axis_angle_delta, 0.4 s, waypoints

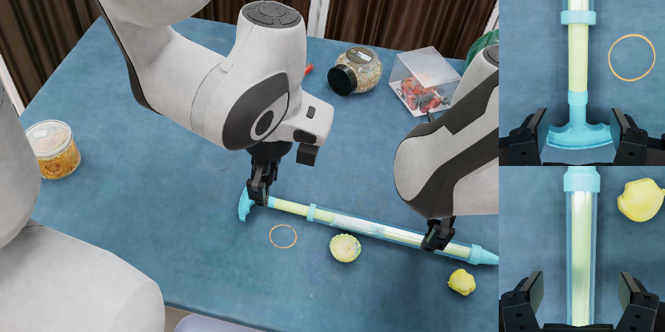R 382 -114 60, 0 0 -100, -100 -3 0, 58. L 373 151 61, 1 0 -100, -100 -3 -1, 48. Camera -111 8 722, 60 21 -77, 33 -94 0

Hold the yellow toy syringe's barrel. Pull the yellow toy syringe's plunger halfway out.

right position: 0.1 0.2 -0.7; rotation: -0.15 0.99 -0.06 0.2; gripper: 5.8
left position: 0.1 0.0 -0.5; rotation: 0.18 0.65 0.74 0.3; gripper: 4.8
